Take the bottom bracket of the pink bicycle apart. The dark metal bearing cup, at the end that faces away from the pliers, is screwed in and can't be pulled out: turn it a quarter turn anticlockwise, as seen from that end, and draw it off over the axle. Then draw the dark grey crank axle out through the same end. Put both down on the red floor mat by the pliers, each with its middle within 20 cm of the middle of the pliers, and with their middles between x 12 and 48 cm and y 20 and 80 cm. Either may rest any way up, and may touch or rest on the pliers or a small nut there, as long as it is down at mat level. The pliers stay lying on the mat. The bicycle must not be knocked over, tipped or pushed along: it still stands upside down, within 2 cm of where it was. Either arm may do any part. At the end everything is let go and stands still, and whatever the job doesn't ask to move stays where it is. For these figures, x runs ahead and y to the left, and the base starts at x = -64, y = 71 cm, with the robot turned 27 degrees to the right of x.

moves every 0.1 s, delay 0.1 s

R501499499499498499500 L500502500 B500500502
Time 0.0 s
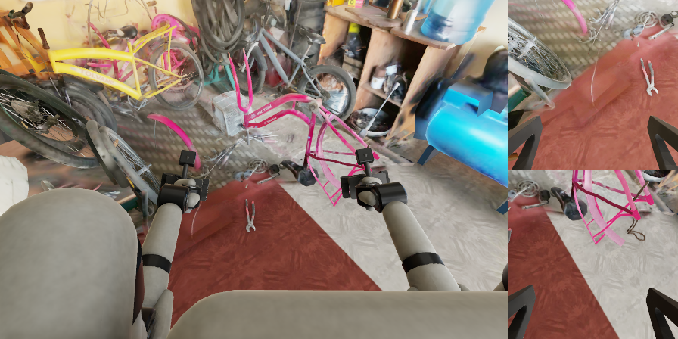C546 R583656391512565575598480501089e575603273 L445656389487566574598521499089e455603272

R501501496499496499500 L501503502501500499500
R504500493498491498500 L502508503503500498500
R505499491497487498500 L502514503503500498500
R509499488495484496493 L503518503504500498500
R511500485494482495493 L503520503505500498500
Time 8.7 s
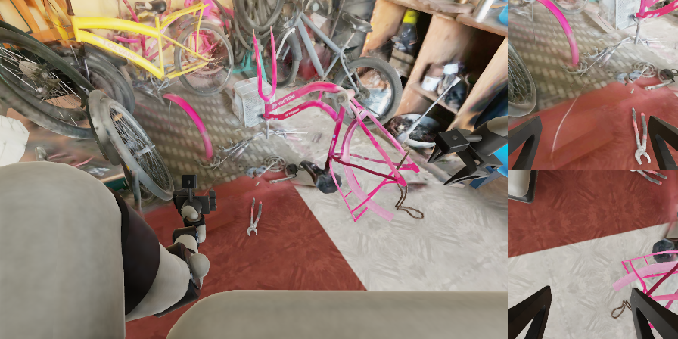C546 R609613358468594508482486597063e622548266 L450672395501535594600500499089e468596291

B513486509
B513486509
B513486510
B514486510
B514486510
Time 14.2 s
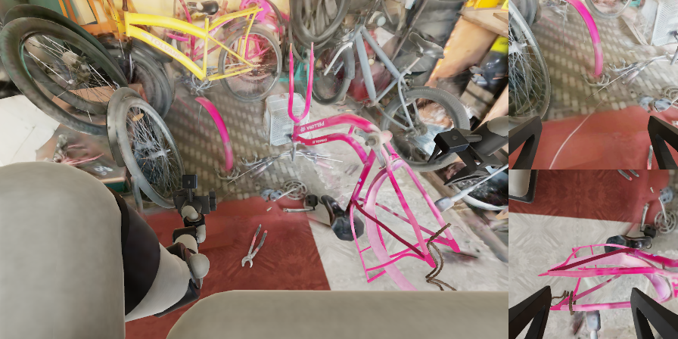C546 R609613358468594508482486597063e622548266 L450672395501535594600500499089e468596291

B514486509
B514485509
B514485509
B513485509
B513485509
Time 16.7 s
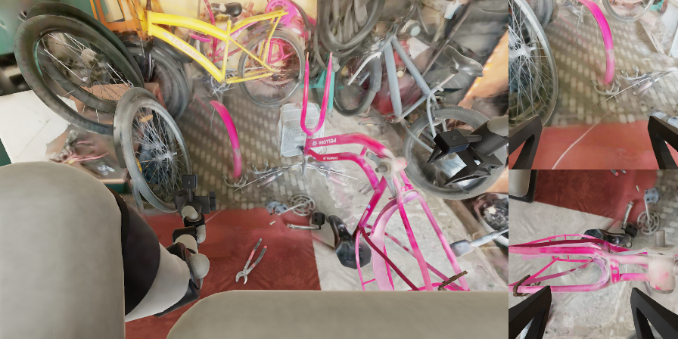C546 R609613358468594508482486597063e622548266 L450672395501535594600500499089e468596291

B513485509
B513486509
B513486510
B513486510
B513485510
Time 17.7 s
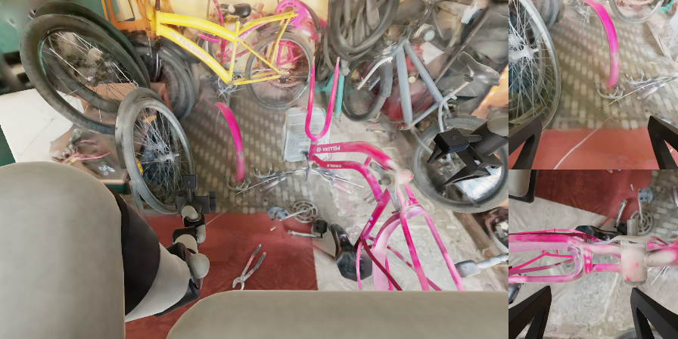C546 R609613358468594508482486597063e622548266 L450672395501535594600500499089e468596291

B513485510
B513485510
B513486510
B513486509
B513486509
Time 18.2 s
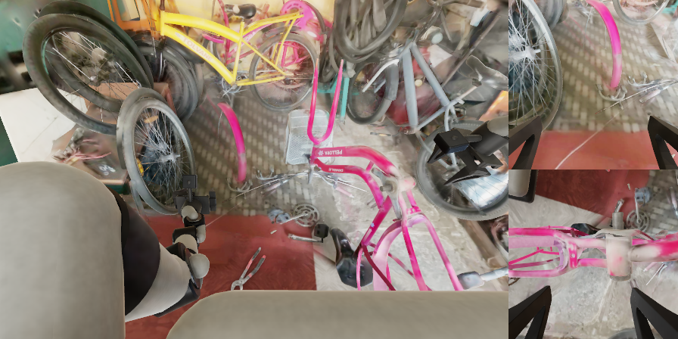C546 R609613358468594508482486597063e622548266 L450672395501535594600500499089e468596291

B513485509
B513485509
B513485510
B514485510
B514485510
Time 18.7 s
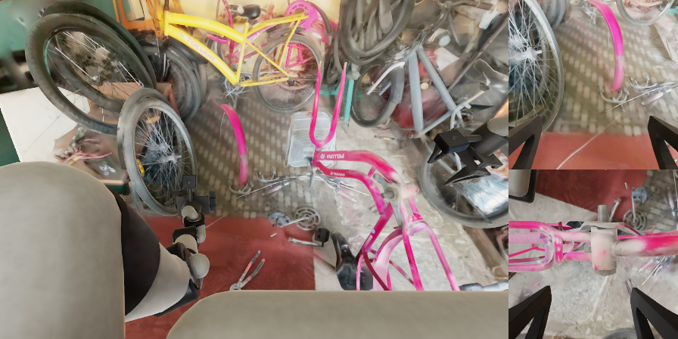C546 R609613358468594508482486597063e622548266 L450672395501535594600500499089e468596291

B514485509
B513485509
B513485509
B513485509
B513486510
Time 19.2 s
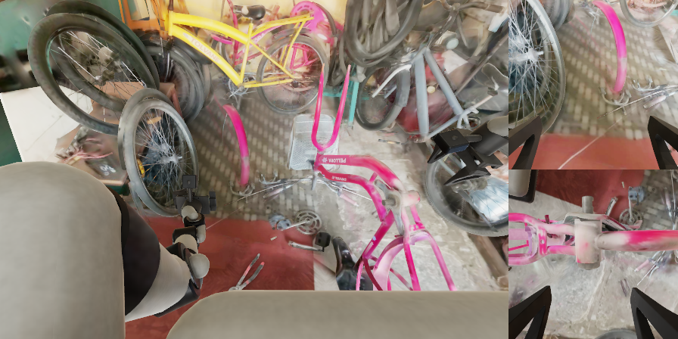C546 R609613358468594508482486597063e622548266 L450672395501535594600500499089e468596291

B513486509
B513486509
B513485509
B513485510
B513485510
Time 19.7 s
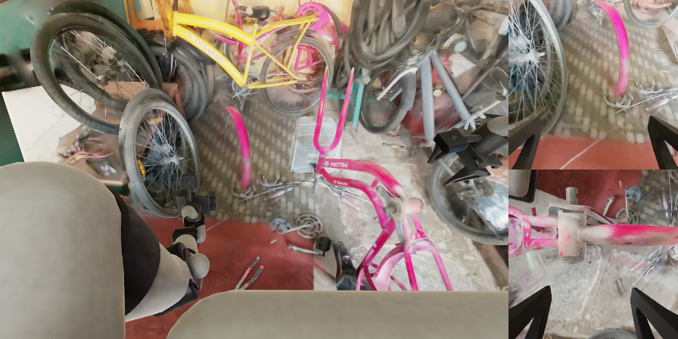C546 R609613358468594508482486597063e622548266 L450672395501535594600500499089e468596291

B510489507
B506492504
B503496501
hold
hold
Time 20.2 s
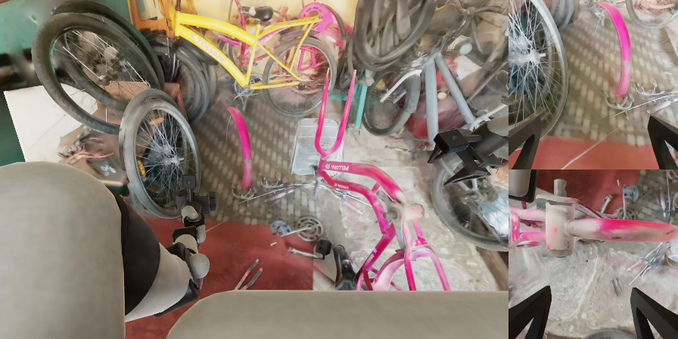C546 R609613358468594508482486597063e622548266 L450672395501535594600500499089e468596291

hold
R500505499498500500495
R501508498496500500495 L500502501
R502514496491500500494 L500503501
R502520494488500500500 L500505501
R501526494485500500500 L500505502
R501528494483500500500e486516527 L500507501
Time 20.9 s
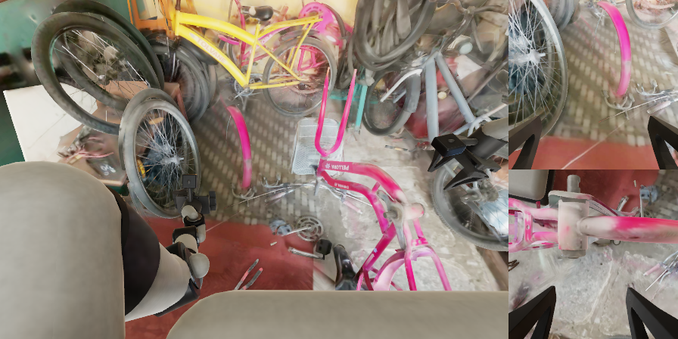C546 R611617356468595494482500598056e620553270 L450671396501535594600500499089e468595291

R500529495483501501500e485512529 L500507501
R499524497486500501500 L500507501500499501500
R499511502493499500500 L500505501
R496511500496499500500 L500505501
R496514497496500500500e495498509 L501504501
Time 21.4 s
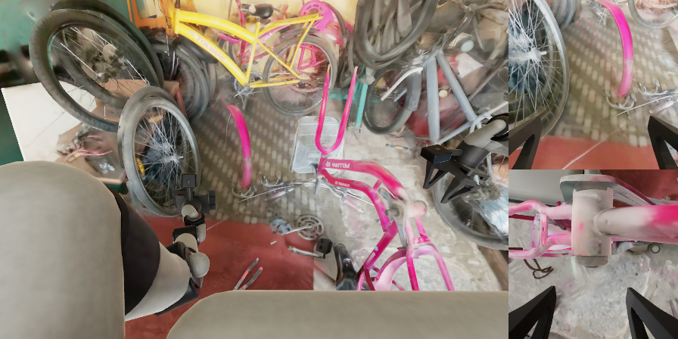C546 R611627353467590473483523596056e614556281 L450671396500534594600500500089e468595291

R497518494496500500500e495498509 L501504502
R497510499 L501503502
R497505503 L501503501
R497505502 L501504500
R496507499e498493505 L501504500
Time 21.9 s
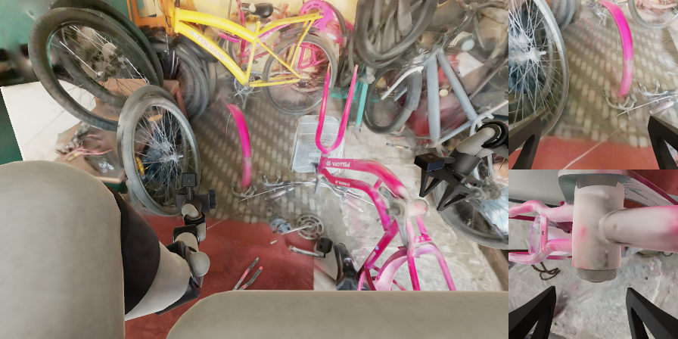C546 R610631350468589468483528595056e612554283 L450671396500534594600500500089e468595291

R496507500e497492506 L500503501
R499505501 L500502501
R499501505 L500502501
R497504501 L500503500
R497504500e497496505 L500503500
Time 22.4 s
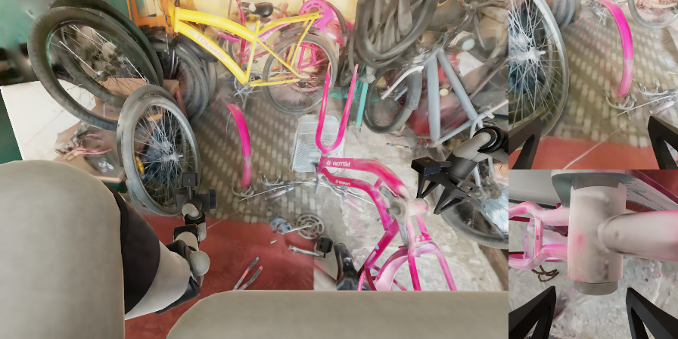C546 R609634349467589468483528595056e612552284 L450670397500534594600500500089e468595291

R498503501e497496505 L499502500
R501499504
R500497506
R500500502
hold
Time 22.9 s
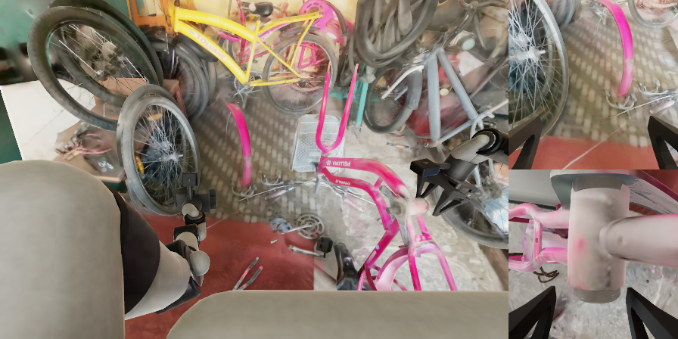C546 R608635348467589468483528594056e612550285 L450670397500534594600500500089e468595291

hold
R498500502500500500489
R496500503500500500489
R496500502499500500460
R498500501499500500460
R499501500500500500469
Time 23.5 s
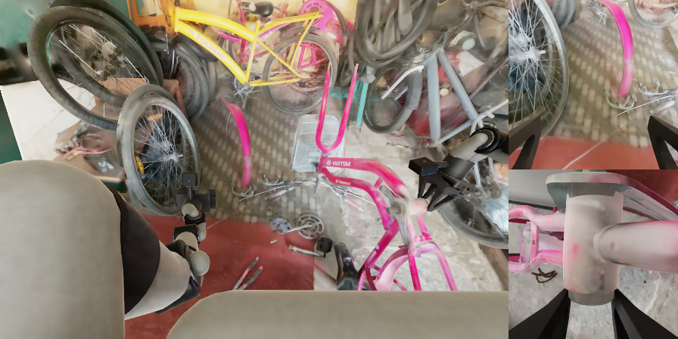C546 R607634349467589468482527595032e611550285 L450670397500534594600500500089e468595292

R499501500499500500469
R500501500499500500469
R499501500505500501490
R498501501512500502490
R500500503519501503490
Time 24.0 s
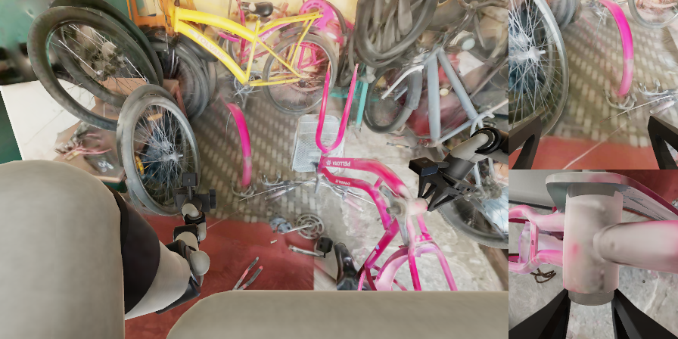C546 R607634349467590472483524596032e612549284 L450670397500534594600500500089e468595292

R501501502520500504490e512485480
R501500502521501504490e510486482
R502500503521501503490
R501500503521500504490
R500501502521500504490
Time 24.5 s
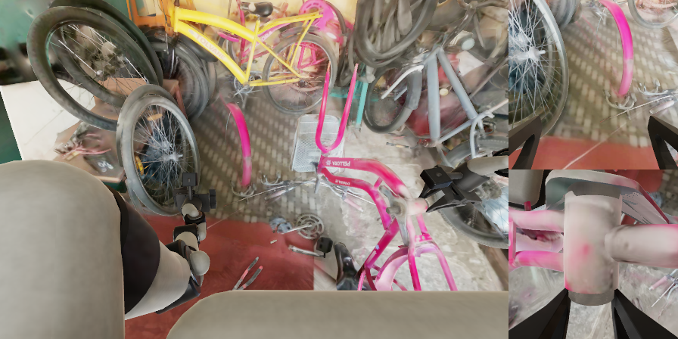C546 R607634350461592503482489598032e618542274 L450670397500534594600500500089e468595292

R500501502521501504490
R500500502521501504490
R500500503521500504490
R500500502521500504490
R500500502521501504490
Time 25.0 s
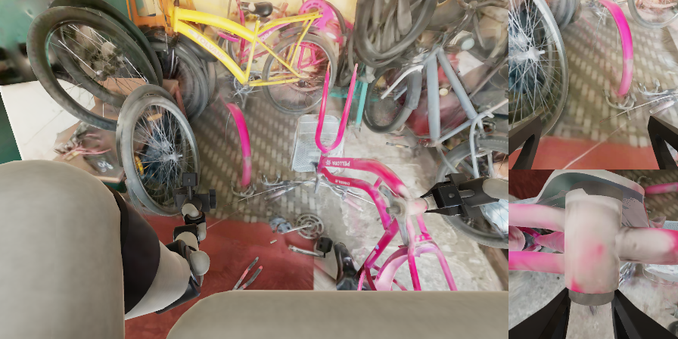C546 R607634351454582535483454587032e620541269 L450670397500534594600500500089e468595292

R500499503521501504490
R499500502520500503490
R500499503521500504490
R499499503521501504490
R499500503521501504490
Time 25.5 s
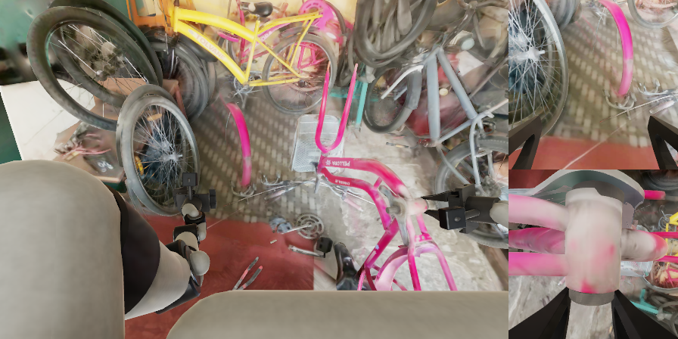C546 R607634352450561561487425565032e621546265 L450670397500534594600500500089e468595292

R499501502520500504490
R497500502520500505490
R497501500521501506490e492578448
R498502498523502505490e473592449
R499503497517503504490e475568464
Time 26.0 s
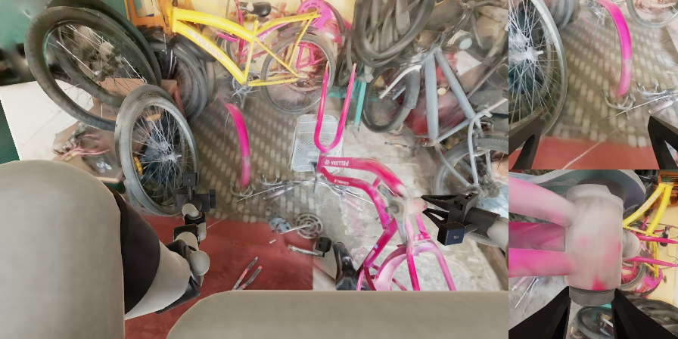C546 R606633353445537575489408537032e621562257 L450670397500534594600500500089e468595292

R499503497508504505490e484533483
hold
hold
hold
hold
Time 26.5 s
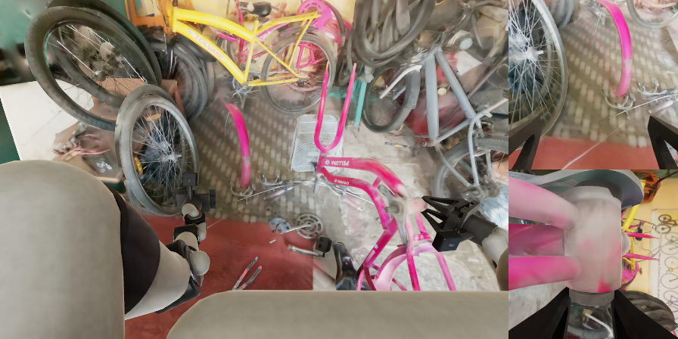C546 R606633353446525581496404527032e615578249 L450670397500534594600500500089e468595292

R503501502
R506501502
R507498504
R507499504499500499490e492514499
R509499504e490516499
R511500504498502499490
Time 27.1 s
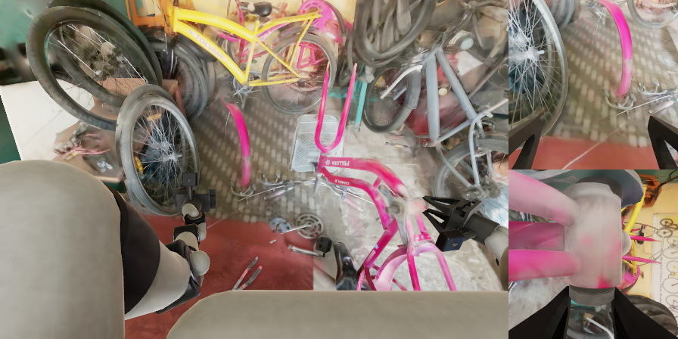C546 R608633353445526580494404528032e614580250 L450670397500534594600500500089e468595292

R507501502
R508503501495500499490e496507502
R509501501493500498490e496507502
R507500501494500499490
R503501500496500500490
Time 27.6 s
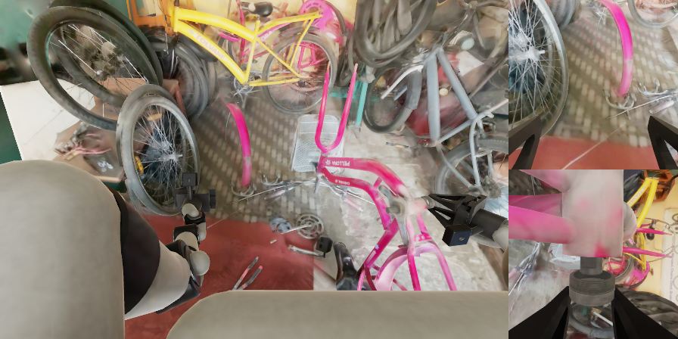C546 R612633354447533578493406534032e612583250 L450670397500534594600500500089e468595292

R502501500
hold
R501503499
R501502499
hold
R501502499
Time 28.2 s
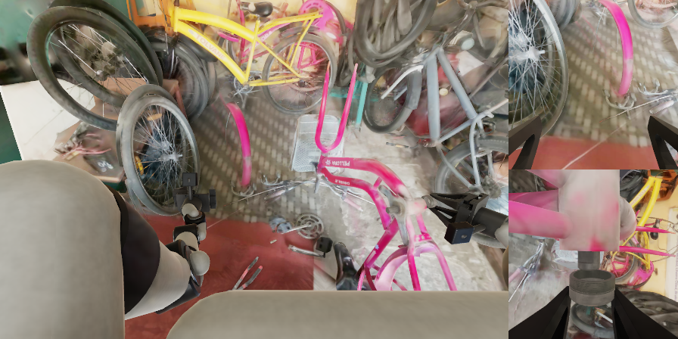C546 R613633355447534578493407536032e612582250 L450670397500534594600500500089e468595292

R500502499
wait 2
R501495503499500500490 L502501497
R501489505497499499490 L502502494
R500478511494499498490 L502502494
R498467518492500498490 L502502496
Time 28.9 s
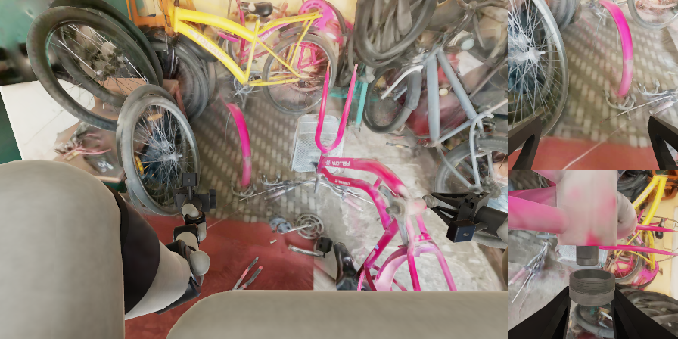C546 R613632355447538576493409541032e613581251 L450670396500534594600500500089e468595291

R497474514496500498490 L501502497
R493481514495499498490 L501501498
R487484518492500498490 L501501498
R483480520492499499490 L502501498
R482476525495499498490 L501501498
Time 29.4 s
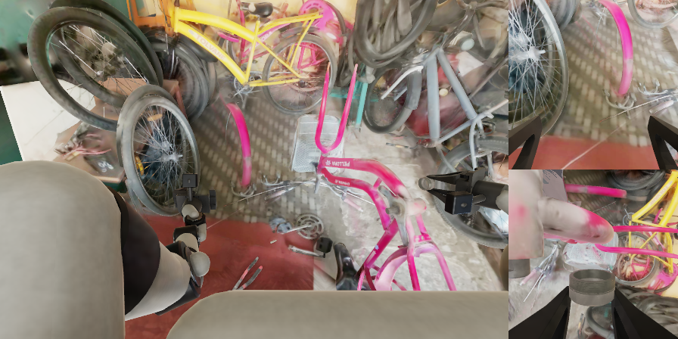C546 R609623363448549570491415552032e617574252 L450671396500534594600500500089e468595291

R478483527494500498490 L501501498
R471487526493499499490
R483489517497500499490
R482487518498501499490
R475492519495502500490
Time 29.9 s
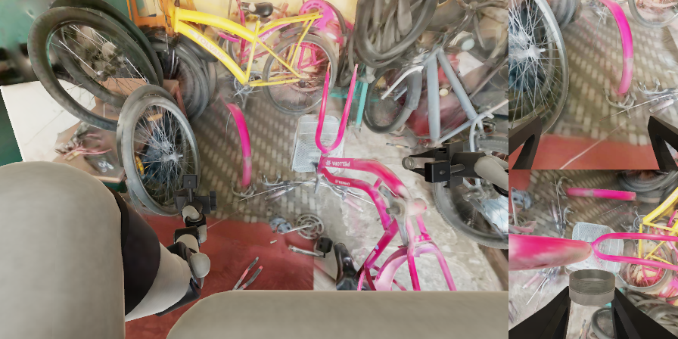C546 R601617373450558565488421561032e618569259 L451672395500534594600500500089e469595291

R465491521494501501490 L500499500
R464489520496502501490
R464492517496504501490 L500500500
R461497512495504502490
R460500509495505502490
